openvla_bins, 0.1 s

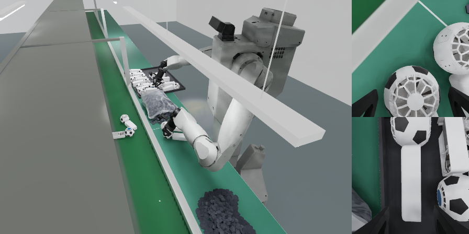R -197 -302 2002, -46 82 35, -34 -53 78, 52. L -57 97 1470, -36 55 75, 47 -59 66, 81. Camera 965, 0 -83 -56

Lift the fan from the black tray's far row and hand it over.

126 131 129 128 128 128 149 127 121 124 129 126 129 234
